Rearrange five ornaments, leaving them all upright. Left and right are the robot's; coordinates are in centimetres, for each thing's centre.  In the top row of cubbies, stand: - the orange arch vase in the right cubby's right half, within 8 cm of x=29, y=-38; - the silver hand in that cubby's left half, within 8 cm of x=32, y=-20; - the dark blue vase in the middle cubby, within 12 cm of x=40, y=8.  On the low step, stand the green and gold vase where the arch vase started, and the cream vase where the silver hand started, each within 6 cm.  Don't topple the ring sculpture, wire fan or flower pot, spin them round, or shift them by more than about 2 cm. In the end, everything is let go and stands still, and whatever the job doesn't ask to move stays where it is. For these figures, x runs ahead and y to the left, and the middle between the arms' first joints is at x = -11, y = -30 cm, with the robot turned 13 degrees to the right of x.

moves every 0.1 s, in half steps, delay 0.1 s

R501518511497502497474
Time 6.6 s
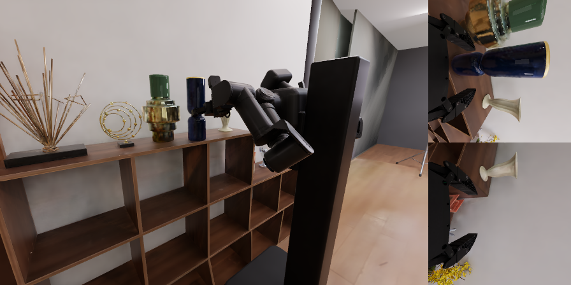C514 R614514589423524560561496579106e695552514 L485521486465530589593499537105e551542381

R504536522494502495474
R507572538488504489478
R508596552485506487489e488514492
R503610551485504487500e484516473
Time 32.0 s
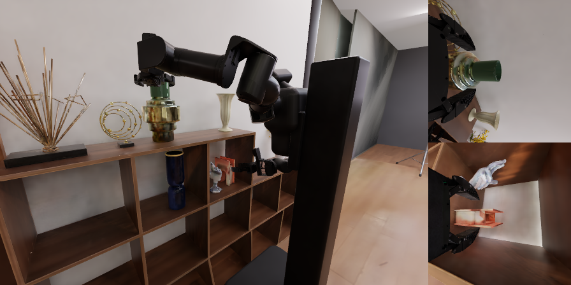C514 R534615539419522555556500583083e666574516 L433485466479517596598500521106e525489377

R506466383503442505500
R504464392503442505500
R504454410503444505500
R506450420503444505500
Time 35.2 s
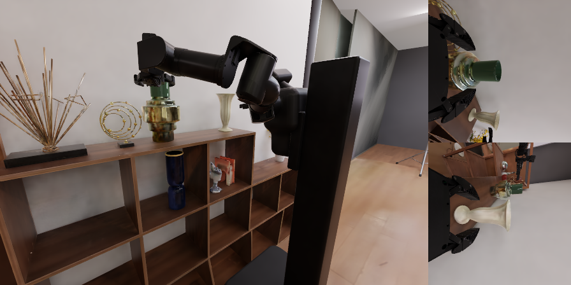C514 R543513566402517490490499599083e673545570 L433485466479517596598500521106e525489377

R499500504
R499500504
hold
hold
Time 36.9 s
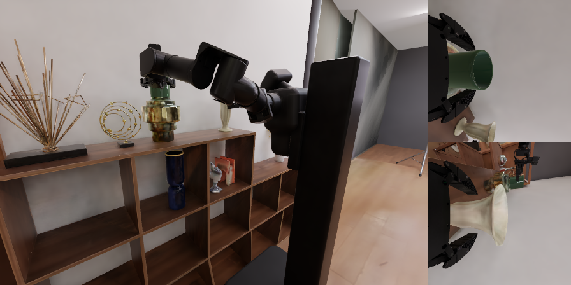C514 R513513564402517490490500600106e642545581 L427485497479517596598500521106e507489385

hold
hold
hold
R500500500500500500460 L502500501500500500460
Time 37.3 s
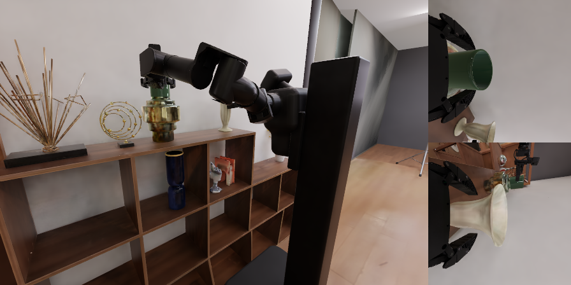C514 R513513564402517490490500600106e642545582 L427485497479517596598500521106e506489385

R500500500500500500460 L502498501500500500460
R500500500500500500460 L502500501500500500460
R500500500500500500460 L500500500500500500460
R501490498500500500460 L500490500500500500460
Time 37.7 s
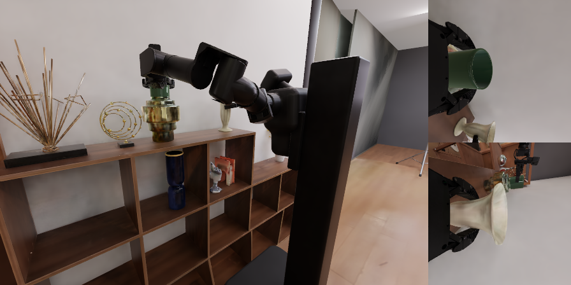C514 R513513564402517491490500600080e641544582 L427485497479517596598500521095e506489385

R500480500500500500460 L500480500500500500460
R500470500500498500460 L500468500
R499460502 L502458501
R499466502 L502460501
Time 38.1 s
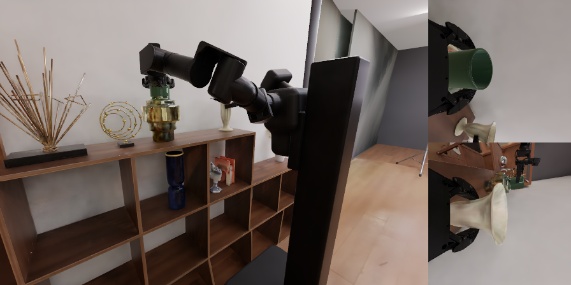C514 R513511563403520489489501599080e640542583 L427485498480521596598498521095e505489386

R499476502 L501462498506500505490
R499486502 L500468497506500505490
R499486502 L500470497506500505490
R499486502 L500470497506500505490
R500486500 L500470497506500505490
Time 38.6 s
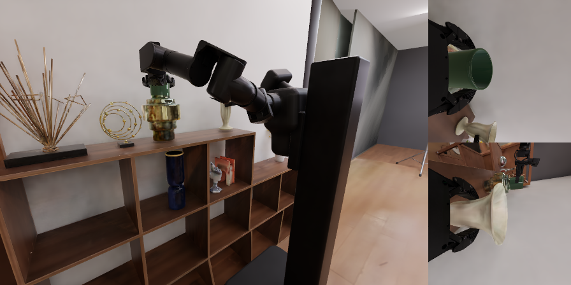C514 R513510564402519489489500599080e639541584 L427483498480520596598499521095e505488386

R500488500 L500474497505500504490
R500492500 L500482497
R500496500 L500492500
hold
